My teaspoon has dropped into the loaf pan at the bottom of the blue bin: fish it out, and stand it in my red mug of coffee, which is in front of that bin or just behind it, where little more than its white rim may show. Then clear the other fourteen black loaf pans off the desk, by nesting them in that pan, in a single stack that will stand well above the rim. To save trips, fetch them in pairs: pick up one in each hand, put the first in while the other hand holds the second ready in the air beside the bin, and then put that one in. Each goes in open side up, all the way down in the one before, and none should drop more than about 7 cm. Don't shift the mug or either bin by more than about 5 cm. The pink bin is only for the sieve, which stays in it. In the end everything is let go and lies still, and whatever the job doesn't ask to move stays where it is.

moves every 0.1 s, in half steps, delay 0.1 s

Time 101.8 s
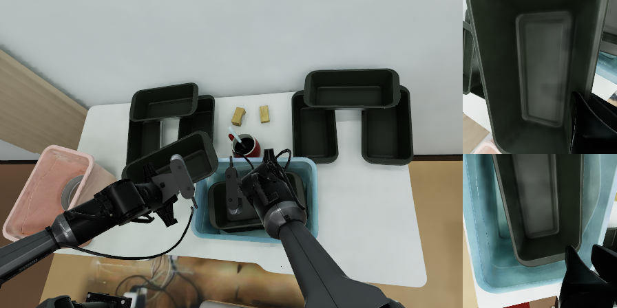C564 R485666297496597526500474597023 L425660294497594533534532411007

R546512540496508502500 L546508485498508501494
R543514539496508502500 L546508485498506501494
R548516546497510504500 L549508483498508501494
R557514555498512505500 L561508480498510501494
R544516541499508503500 L548508484498508501494
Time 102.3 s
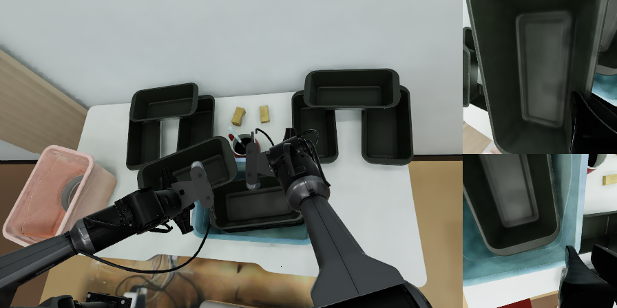C564 R496665308495596527508473596023 L436660290499594533528532409007

R542516542499508503500 L548508484498508501494
R548518548499508503500 L550508480499508503494
R554518558498510505500 L562508477498510501494
R544518541497508504500 L547508482498506501494
R543522539497506504500 L547508482498506501494
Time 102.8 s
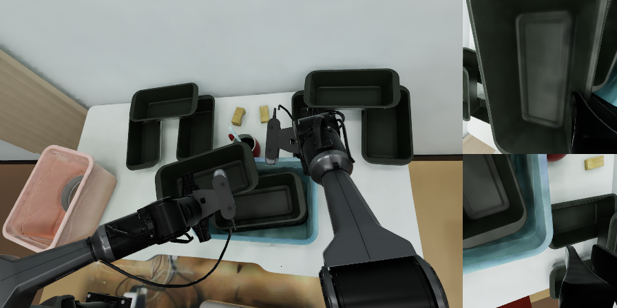C564 R507665321494595531518470594023 L449660286502594533521532407007

R548526544495506504500 L552510479496508502494
R554528552495506504500 L561510475496510502494
R543526535495506503500 L546510480496508502494
R541530536495504503500 L546518480498508501494
R546534540495504503500 L548526479498508501494
